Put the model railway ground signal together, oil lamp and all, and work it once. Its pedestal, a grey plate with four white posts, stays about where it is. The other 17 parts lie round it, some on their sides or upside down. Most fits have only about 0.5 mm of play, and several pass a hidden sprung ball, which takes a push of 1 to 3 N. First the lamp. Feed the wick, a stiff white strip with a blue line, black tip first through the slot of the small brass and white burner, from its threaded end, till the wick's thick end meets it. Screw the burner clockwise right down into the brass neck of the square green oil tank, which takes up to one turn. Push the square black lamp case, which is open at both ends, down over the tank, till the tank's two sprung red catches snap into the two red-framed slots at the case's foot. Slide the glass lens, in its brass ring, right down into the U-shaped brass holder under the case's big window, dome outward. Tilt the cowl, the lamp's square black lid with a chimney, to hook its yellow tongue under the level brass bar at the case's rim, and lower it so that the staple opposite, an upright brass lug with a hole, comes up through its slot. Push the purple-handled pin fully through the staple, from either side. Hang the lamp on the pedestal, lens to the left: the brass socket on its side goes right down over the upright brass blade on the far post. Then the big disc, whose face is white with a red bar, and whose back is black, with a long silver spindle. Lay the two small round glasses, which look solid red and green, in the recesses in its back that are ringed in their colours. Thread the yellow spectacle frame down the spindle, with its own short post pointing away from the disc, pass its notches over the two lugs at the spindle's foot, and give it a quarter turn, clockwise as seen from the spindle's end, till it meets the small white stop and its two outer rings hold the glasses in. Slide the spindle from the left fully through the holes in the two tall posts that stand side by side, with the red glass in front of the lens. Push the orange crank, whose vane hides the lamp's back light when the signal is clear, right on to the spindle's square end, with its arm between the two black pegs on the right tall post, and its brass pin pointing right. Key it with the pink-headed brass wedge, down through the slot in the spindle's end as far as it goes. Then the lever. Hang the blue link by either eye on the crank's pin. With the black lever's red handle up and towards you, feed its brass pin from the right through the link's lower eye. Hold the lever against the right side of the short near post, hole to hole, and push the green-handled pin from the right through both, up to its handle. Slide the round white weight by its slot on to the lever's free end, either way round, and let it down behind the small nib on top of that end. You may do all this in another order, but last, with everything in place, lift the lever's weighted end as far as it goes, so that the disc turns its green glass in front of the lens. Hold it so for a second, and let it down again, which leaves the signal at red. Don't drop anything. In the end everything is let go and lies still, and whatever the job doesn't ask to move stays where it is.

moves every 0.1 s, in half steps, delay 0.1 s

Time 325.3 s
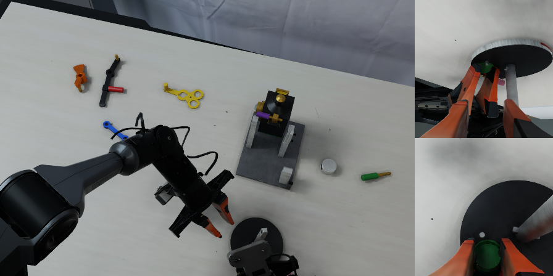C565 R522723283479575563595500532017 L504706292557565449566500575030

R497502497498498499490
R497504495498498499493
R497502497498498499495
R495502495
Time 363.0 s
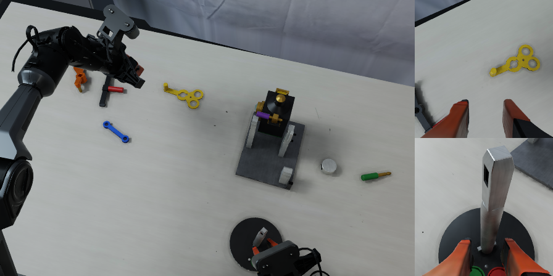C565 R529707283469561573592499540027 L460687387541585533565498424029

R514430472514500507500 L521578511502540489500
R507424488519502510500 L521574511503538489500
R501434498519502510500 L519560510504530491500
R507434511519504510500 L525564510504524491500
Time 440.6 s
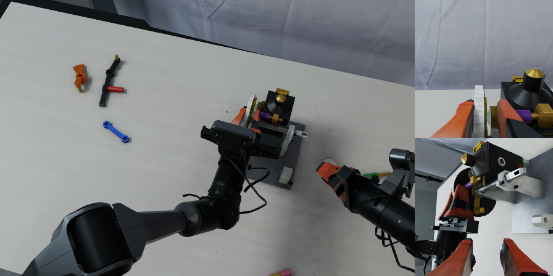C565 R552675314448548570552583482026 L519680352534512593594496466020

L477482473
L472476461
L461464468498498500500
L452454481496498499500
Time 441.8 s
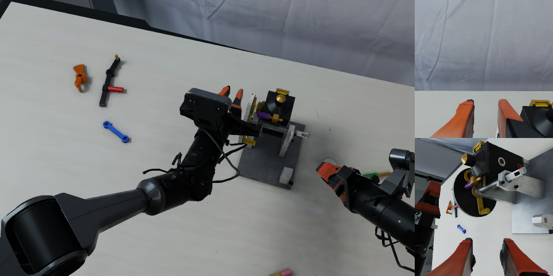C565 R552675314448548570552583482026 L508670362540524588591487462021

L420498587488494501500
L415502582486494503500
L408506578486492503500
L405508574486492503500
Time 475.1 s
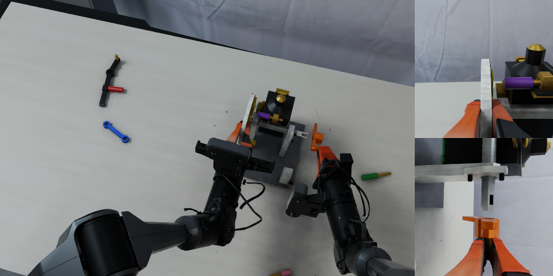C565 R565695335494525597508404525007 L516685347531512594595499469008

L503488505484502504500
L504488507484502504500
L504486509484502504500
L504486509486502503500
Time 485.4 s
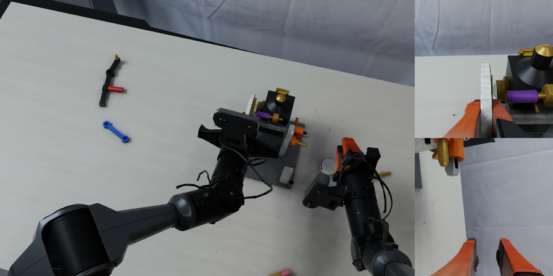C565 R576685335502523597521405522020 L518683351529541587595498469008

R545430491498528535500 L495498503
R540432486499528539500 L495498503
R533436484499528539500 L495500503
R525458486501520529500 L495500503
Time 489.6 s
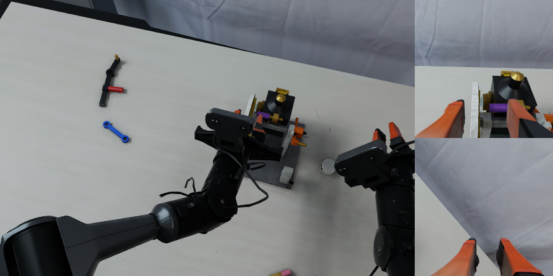C565 R583662329519526595567426507020 L519668346541535584591482463037

L541444535488526460500
L539446540486530460500
L527458543477530466500
L515472546470530470500
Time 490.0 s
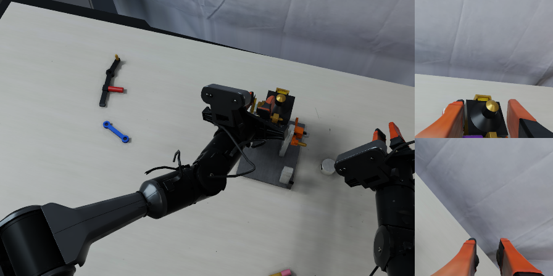C565 R583662329519526595567426507020 L523663354557532576581461456037

L492498543465526482500
L475522541456520490500
L457546535455512503500
L449556529457506508500
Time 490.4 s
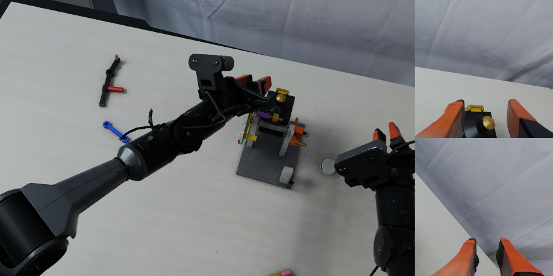C565 R583662329519526595567426507020 L519665363567543561572444459037

L455554519463502509500
L450554516468498512500
L444556516468494512500
L446552515470494513500
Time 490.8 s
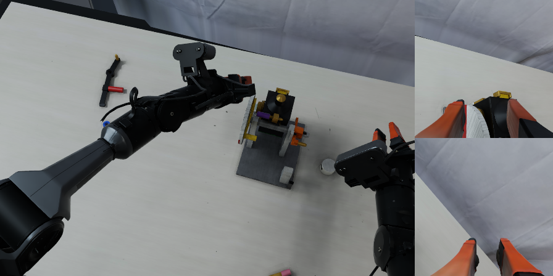C565 R583662329519526595567426507020 L510674366563557553576442471037

L440552515470492513500
L435554514469490516500
L437550511470488513500
L432550510471486515500
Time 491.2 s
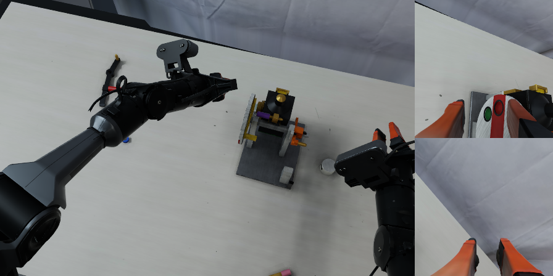C565 R583662329519526595567426507020 L500680368556568548582445483037

L428552507473486517500
L432548506475486514500
L427548503473484517500
L422548502473482517500
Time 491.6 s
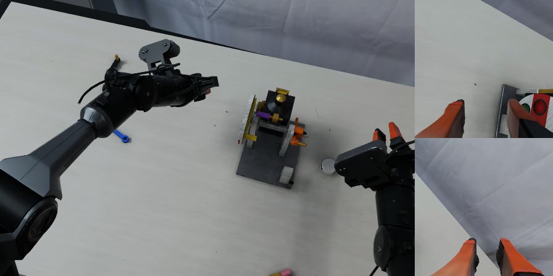C565 R583662329519526595567426507020 L489687368546578543587450497037

L428542501475482514500
L424540500475480516500
L419540499475480516500
L425536498477480516500
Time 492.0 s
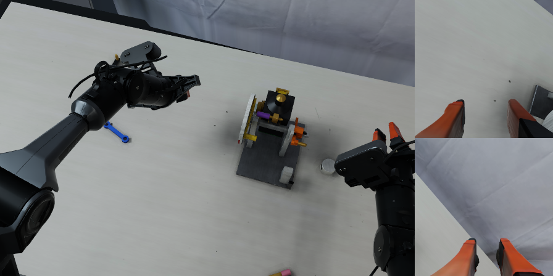C565 R583662329519526595567426507020 L475693368533587536590460515037

L420536495477478516500
L418536493478476518500
L424532492477478516500
L420532491478478518500
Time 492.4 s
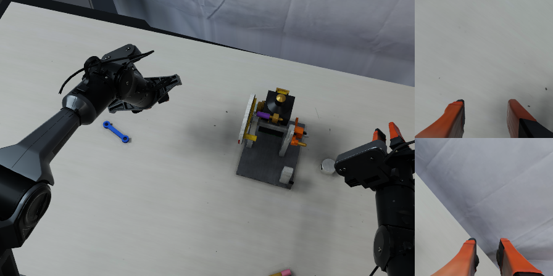C565 R583662329519526595567426507020 L462697367521593530591470530037

L417532487478476518500
L423528488481478517500
L421528486481474517500
L420528484481474517500
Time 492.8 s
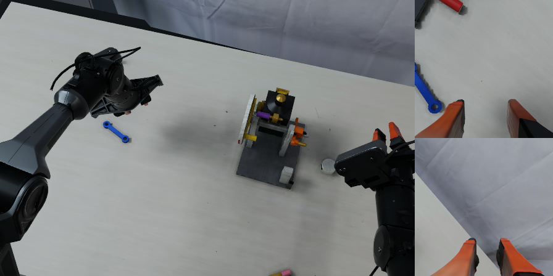C565 R583662329519526595567426507020 L452700365510596525589480541037

L422530484480476517500
L445524487484484512500
L456526488488486509500
L464524488489488507500
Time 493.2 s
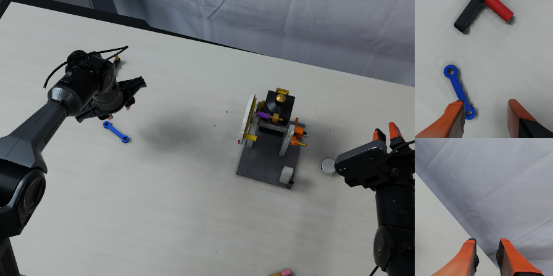C565 R583662329519526595567426507020 L442703364501598520585489551037

L464528488489488507500
L466530486487490507500
L470528485487492507500
L473526484489492507500
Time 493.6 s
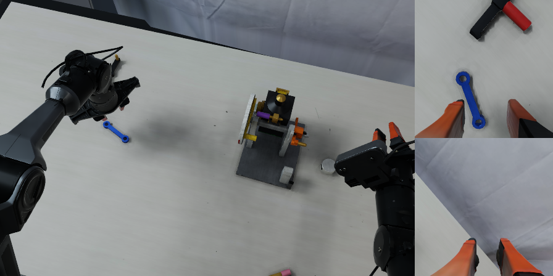C565 R583662329519526595567426507020 L438705364497598518583492556037

L476524485489494507500
L476522485489494507500
L476522485489494505500
L478520485491494504500
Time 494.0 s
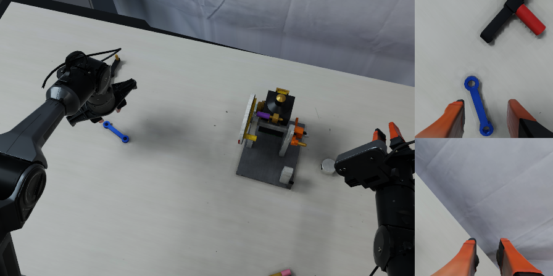C565 R583662329519526595567426507020 L436707363495598517581495558037

L482516486493494504500
L487514487492496502500
L491512488492498502500
L491510488492498502500
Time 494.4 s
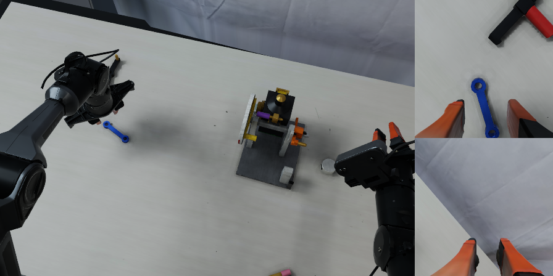C565 R583662329519526595567426507020 L434707363494599516581496559037

L493510487492498502500
L493510487492498502500
L493508489494498501500
L496504493
L497502497
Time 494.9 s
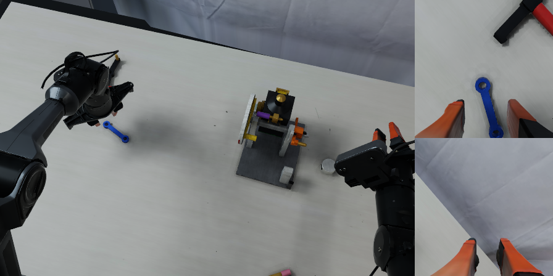C565 R583662329519526595567426507020 L434708362493599514580498559037

hold
hold
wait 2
L499520502
L497536505
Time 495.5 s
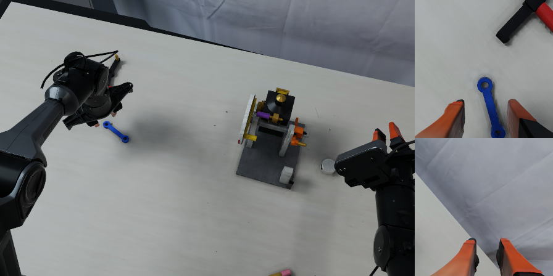C565 R583662329519526595567426507020 L433710361492599512580499560037

L498536507
L499532513
L501526514
L501522514
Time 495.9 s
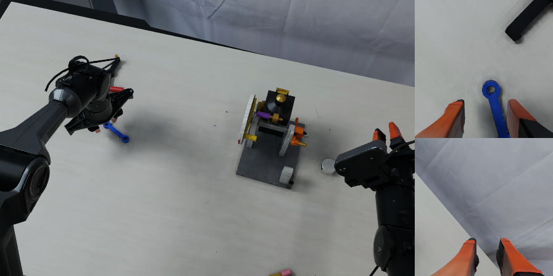C565 R583662329519526595567426507020 L433715361492599510580500560037

L501520514
L499512513
L499510513
L499512513
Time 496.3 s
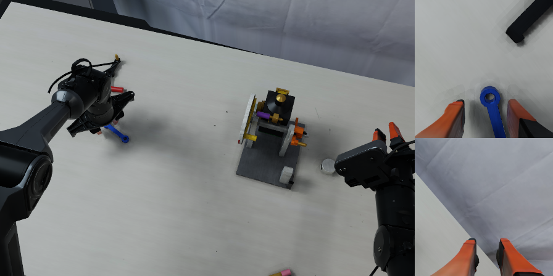C565 R583662329519526595567426507020 L432718361492599510580500560037

L499514513
L501510512
L500508510
L500506510
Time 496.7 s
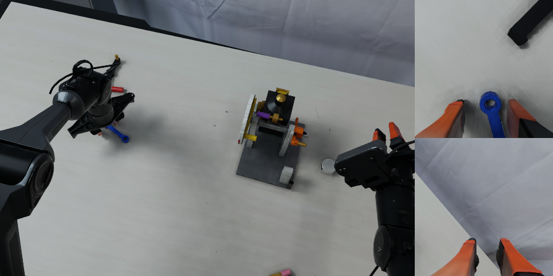C565 R583662329519526595567426507020 L432720361492599510580500560037

L500502510
L500500510
L500498510
L500500510
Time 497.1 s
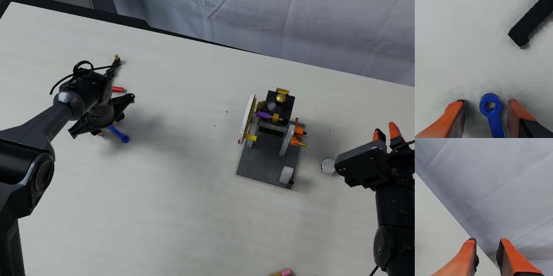C565 R583662329519526595567426507020 L432721361492599510580500560037

L500498510
L500498508
L501498504
L501500504
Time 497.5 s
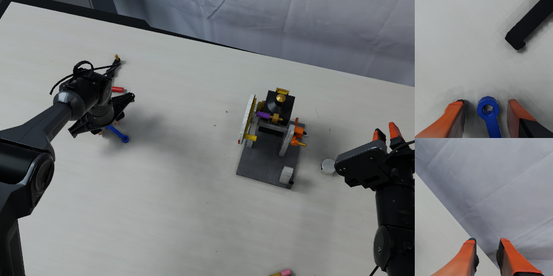C565 R583662329519526595567426507020 L432721362493599512580499560037

hold
L500500500500502500463
L500500500500502500463
L500500500500502500478
